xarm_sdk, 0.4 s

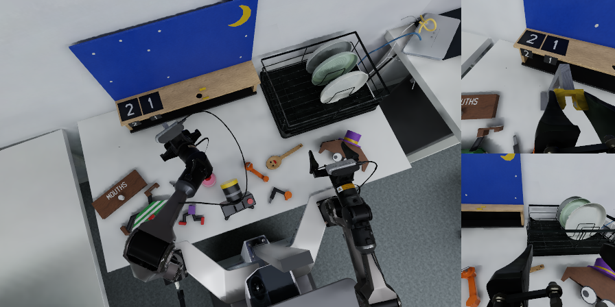R 181 -311 178, 96 -9 -25, -8 -100 6, 102. L 386 154 177, 72 26 -65, 34 -94 0, 41. Camera 23 72 1080, 26 -8 -96, -32 -95 0
right.set_servo_cartesian([181.3, -310.6, 178.3, 166.5, -75.3, 8.6])
right.set_gripper_position(846)
left.set_servo_cartesian([385.5, 154.1, 176.7, -179.8, -49.7, 19.4])
left.set_gripper_position(339)

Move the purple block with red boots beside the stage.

right.set_servo_cartesian([181.3, -310.6, 178.4, 166.4, -75.3, 8.6])
left.set_servo_cartesian([384.0, 149.1, 205.8, -179.7, -49.4, 16.9])
left.set_gripper_position(0)
